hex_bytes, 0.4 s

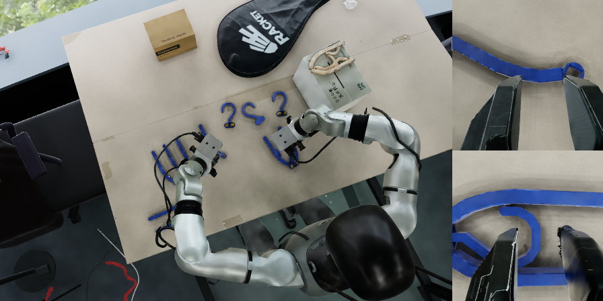R 169 898 183, -36 90 -26, -56 2 83, 23. L -36 887 157, 34 80 50, 82 0 -57, 24. Camera 942, 0 98 18, 100 0 0

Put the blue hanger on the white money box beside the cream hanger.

75D7F19237EB7F0830C9474E64B785A3A7F2516B2F
